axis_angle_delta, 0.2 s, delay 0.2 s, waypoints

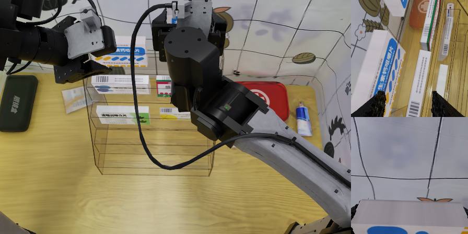R 389 -58 428, 100 -2 -10, -2 -100 0, 79. L 331 104 371, 33 -62 -71, -94 -18 -28, 45. Camera -47 -26 869, 45 -1 -89, -1 -100 1

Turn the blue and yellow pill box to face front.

right position: -0.5 -0.2 4.7; rotation: 0.89 -0.44 0.13 6.5; gripper: 7.5
left position: 0.6 -2.4 4.5; rotation: -0.66 -0.61 -0.44 20.0; gripper: 4.6
